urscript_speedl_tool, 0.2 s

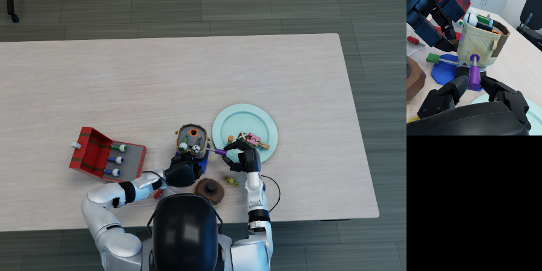R 79 978 292, -90 33 30, 20 -29 93, 16, tips -8 71 128, -9 94 128, -47 40 57. L -44 984 267, 16 61 77, 98 -1 -20, 23, tips 3 68 122, 2 99 128, 45 46 56. Camera 1064, 0 94 34, 100 -1 0

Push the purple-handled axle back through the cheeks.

speedl(in_tool([0.008, 0.000, 0.025, 0.00, 0.00, 0.00]), a=5) # right
rq_move(255) # right
set_thumb([0.000, 0.000, 0.000]) # right
set_index([0.000, 0.000, 0.000]) # right
set_middle([0.000, 0.000, 0.000]) # right
speedl(in_tool([0.001, -0.002, 0.000, 0.00, 0.00, 0.00]), a=5) # left
rq_move(255) # left
set_thumb([0.000, 0.000, 0.000]) # left
set_index([0.000, 0.000, 0.000]) # left
set_middle([0.000, 0.000, 0.000]) # left
